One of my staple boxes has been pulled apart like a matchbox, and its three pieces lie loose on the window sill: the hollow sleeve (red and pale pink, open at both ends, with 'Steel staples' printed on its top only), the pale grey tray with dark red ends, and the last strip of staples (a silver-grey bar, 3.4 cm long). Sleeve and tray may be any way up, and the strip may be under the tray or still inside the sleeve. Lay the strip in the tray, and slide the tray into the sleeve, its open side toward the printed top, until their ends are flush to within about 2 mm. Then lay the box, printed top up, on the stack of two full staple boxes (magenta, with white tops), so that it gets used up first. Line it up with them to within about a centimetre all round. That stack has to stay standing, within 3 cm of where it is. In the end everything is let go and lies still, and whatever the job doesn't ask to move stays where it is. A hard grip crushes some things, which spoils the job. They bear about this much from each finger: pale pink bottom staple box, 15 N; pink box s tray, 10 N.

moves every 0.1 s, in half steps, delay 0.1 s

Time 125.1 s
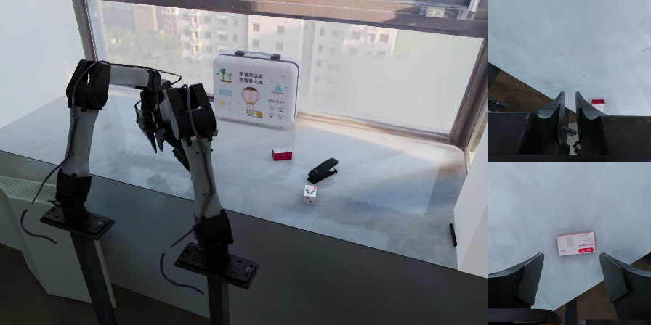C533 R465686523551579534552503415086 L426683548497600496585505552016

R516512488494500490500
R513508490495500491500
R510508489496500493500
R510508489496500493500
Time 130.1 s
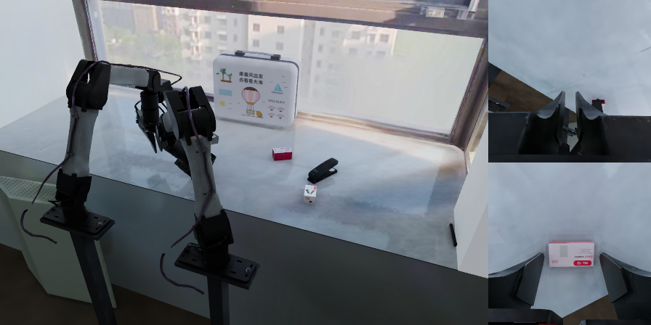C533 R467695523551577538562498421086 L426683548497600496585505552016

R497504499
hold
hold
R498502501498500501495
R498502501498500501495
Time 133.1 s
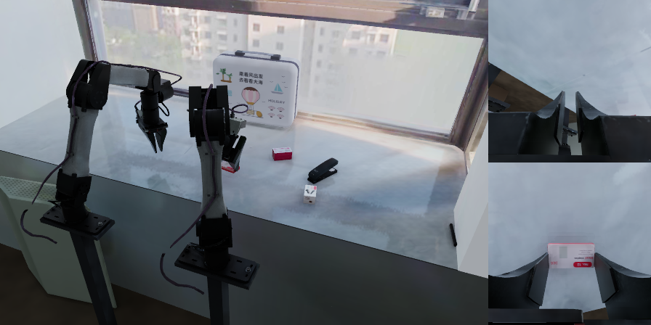C533 R494687533534582546584494447067 L426683548497600496585505552016

R553448559516452504500
R546446561518454503500
R552440569520454502500
R552448574520450502500
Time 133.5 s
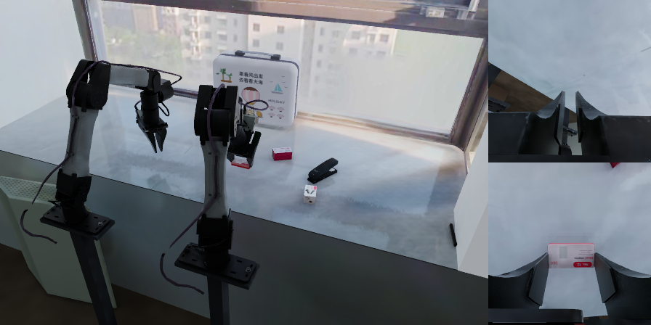C533 R504685536525583550592496460067 L426683548497600496585505552016

R548458567517454501500
R553464564514452501500
R553462564513450502500
R547462558513454502500
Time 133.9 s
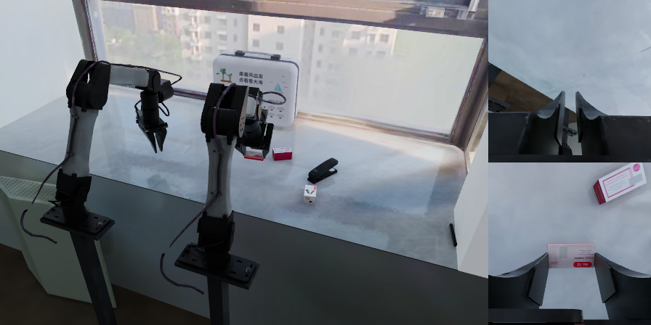C533 R514682544515581557597499477067 L426683548497600496585505552016

R548466548508454502500
R539472537507454503500
R535474537507458503500
R524478528505464504500
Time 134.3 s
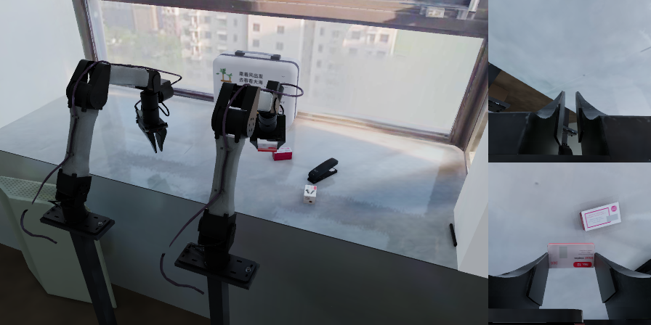C533 R525679551504580560600499494067 L426683548497600496585505552016

R516484523505468504500
R510488520505472504500
R509492518505476504500
R508492516507480503500
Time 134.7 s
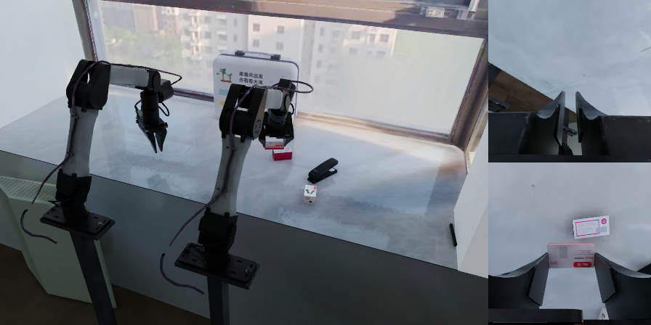C533 R530679554496580560600500506067 L426683548497600496585505552016

R508488516507482503500
R509486518508484505500
R510484520509484504500
R509486518509486504500
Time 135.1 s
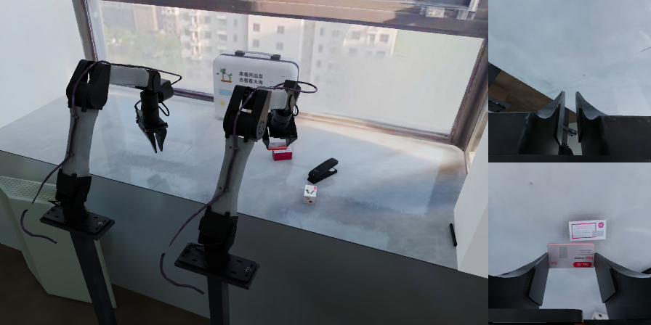C533 R532680555492580559599500512067 L426683548497600496585505552016

R504486514507488503500
R499484514507490503500
R497484514508492505500
R496484512508494505500
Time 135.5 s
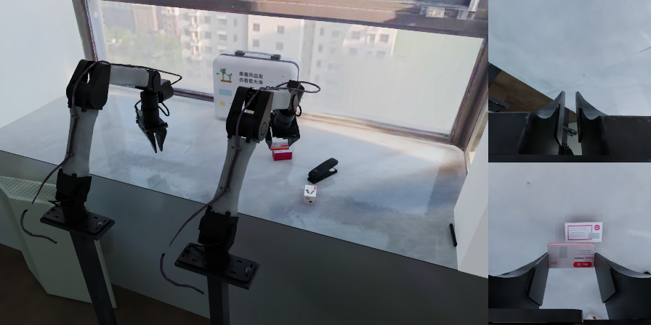C533 R534680556491581559599500515067 L426683548497600496585505552016

R496484512508494505500
R496484512509494504500
R498482513508494502500
R498482513508496502500
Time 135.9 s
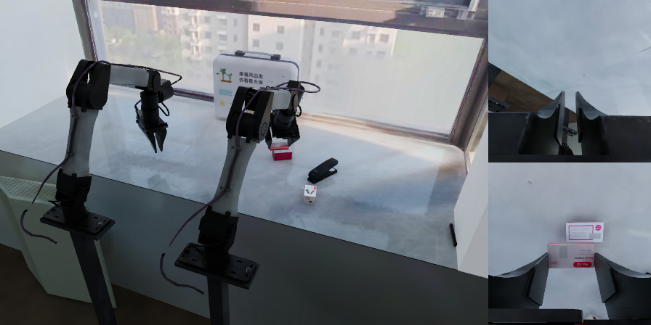C533 R533680556490581558599501516067 L426683548497600496585505552016

R498482513508496502500
R498482513509496504500
R498482513509496504500
R498482513509496504500
R498482513508496502500
R496482512508496502500
R498484513508496502500
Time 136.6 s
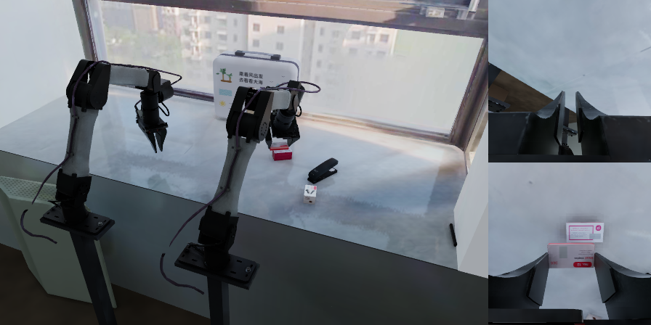C533 R533680556489580559599501516067 L426683548497600496585505552016

R498484513508496502500
R498484513508496502500
R500484512507496500500
R500484512507498500500
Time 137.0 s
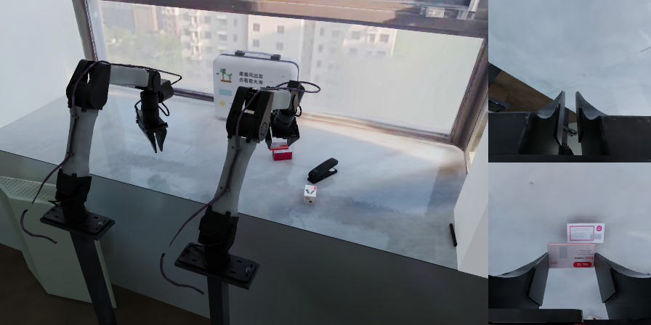C533 R533680556489580559599502517067 L426683548497600496585505552016

R500484512507498500500
R500484512507498500500
R500484512507498500500
R500484512507498500500
R500484512507498500500
R502486511505498501500
R502488508
R503492505
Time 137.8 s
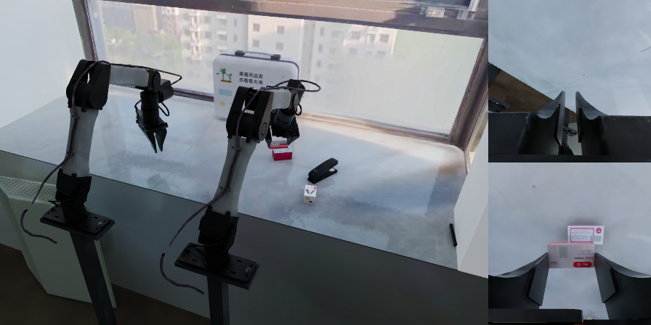C533 R533678557488579560598502518067 L426683548497600496585505552016

hold
R499504498
R499504498
R499504498
R511516514496502500500
R520524525494502501500
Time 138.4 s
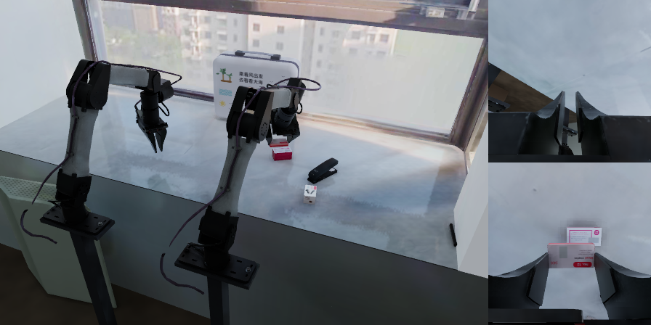C533 R534677558488578562598501518067 L426683548497600496585505552016

R522532524491504501500
R516542511488504503500
R512540500485504502500
R513534502487506501500
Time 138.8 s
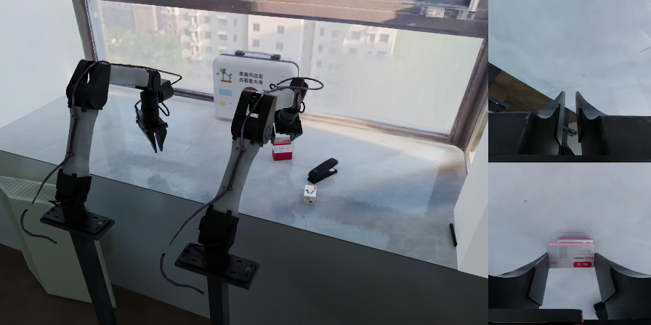C533 R537680564488578561598502518067 L426683548497600496585505552016

R513530499487506501500
R509526492488506500500
R506530487488506500500
R504532484488506500500
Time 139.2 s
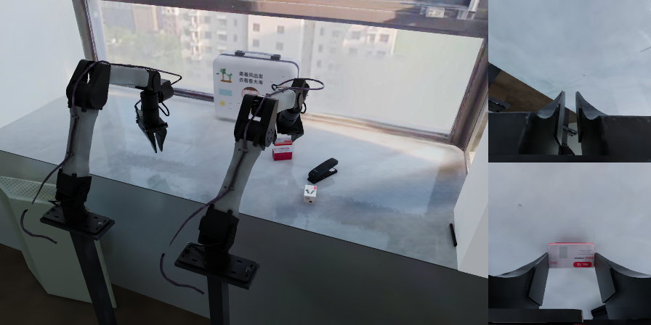C533 R538682566488578561598502518067 L426683548497600496585505552016

R504534484489506502500
R504538484489506502500
R504540484489504502500
R504544484489504502500
R502542485489504502500
R501542486489504502500
R501540486489504502500
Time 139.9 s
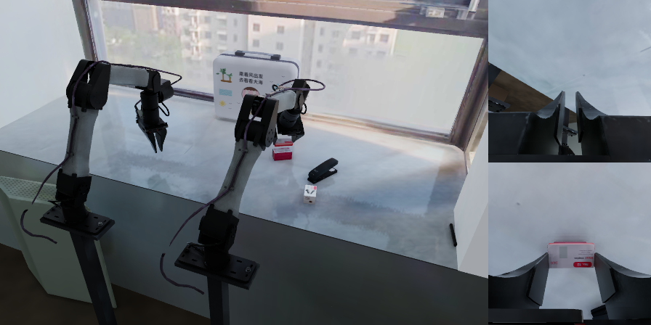C533 R538682566488579561599502517067 L426683548497600496585505552016

R501538486491504501500
R501536486491504501500
R501536486491504501500
R502530487493504500500
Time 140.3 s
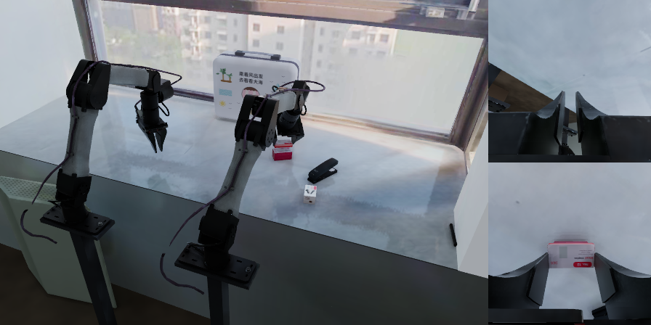C533 R538683566488579560598502517067 L426683548497600496585505552016

R503530489493504500500
R503530489493504500500
R504526491493504500500
R504526491493504500500
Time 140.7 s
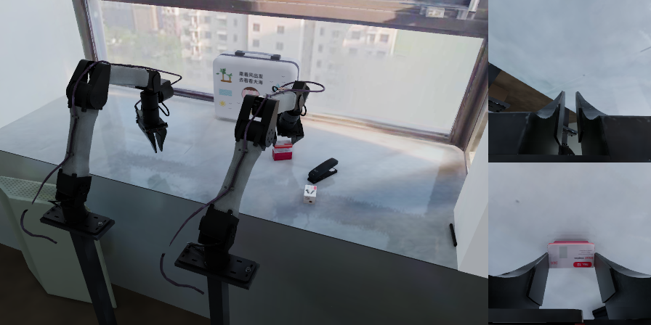C533 R538684565487579559598503517067 L426683548497600496585505552016

R504526491493504500500
R504526491493504500500
R504526491493504500500
R504524491493504500500
R502520492495504499500
R500514493
R499510494
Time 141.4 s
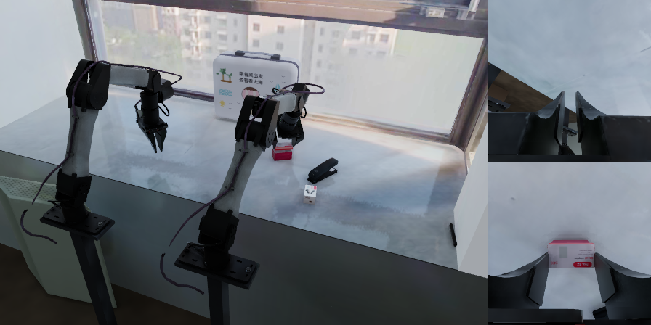C533 R539686565488581558599503516067 L426683548497600496585505552016

R499504498
hold
hold
hold
R498500501500502500520
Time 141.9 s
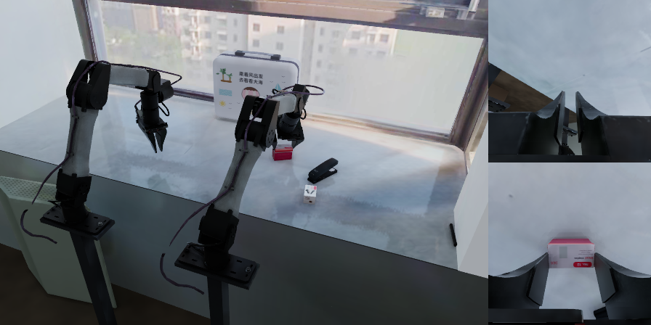C533 R539687564489581557599503516067 L426683548497600496585505552016

R498498501500502500520
R498496501500500500514
hold
R498496501
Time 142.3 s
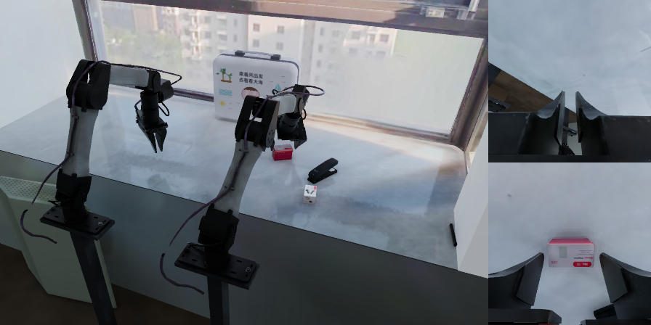C533 R539688564489582557599502516086 L426683548497600496585505552016

hold
R497466499
R496434498
R495420491
R490424483
R484450470495500503500
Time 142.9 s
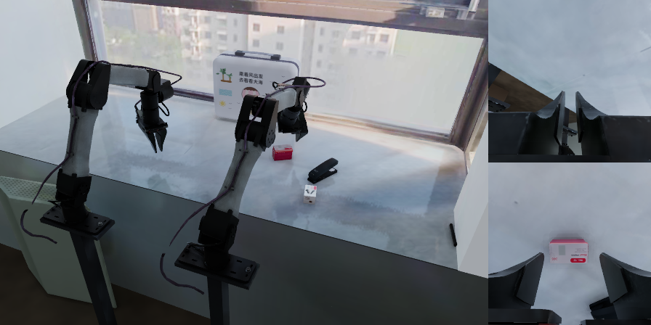C533 R539680565490580559599501516086 L426682548497600496585505552016

R483448468
R488440477
R489434478
R492432484
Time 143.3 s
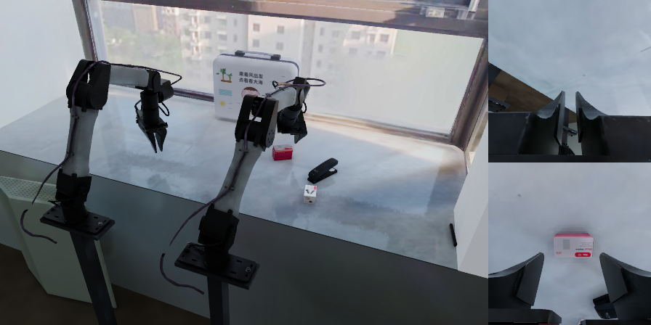C533 R538681562488583555599504515086 L426682548497600496585505552016

R493432488506500499500
R494438490506500499500
R495440491506500499500
R495440491506500499500
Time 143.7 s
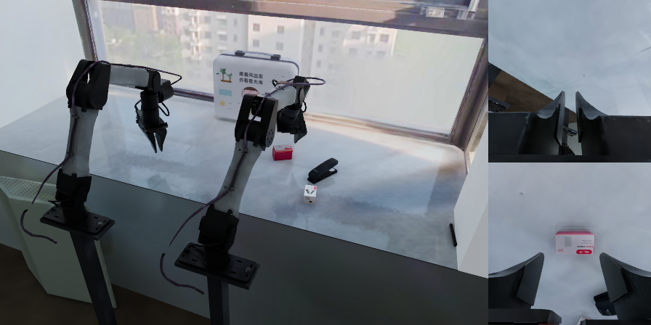C533 R538680562488583555599504515086 L426682548497600496585505552016

R496440493508500498500
R496440493508500498500
R496440493508500498500
R496440493508500498500
R496440493508500498500
R496440493508500498500
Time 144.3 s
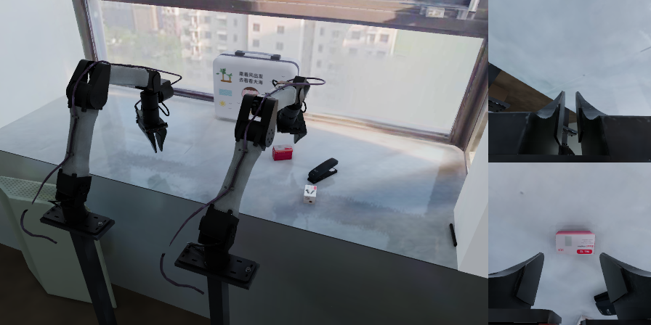C533 R538680562488583554599504515086 L426682548497600496585505552016

R497446495506500499500
R497464495
R498486497
hold
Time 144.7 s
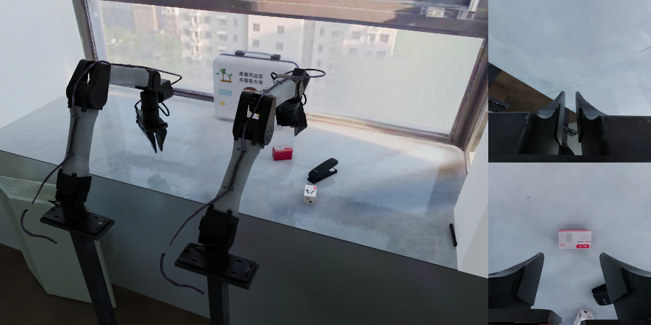C533 R537672561489581557599502516086 L426682548497600496585505552016

hold
hold
hold
hold
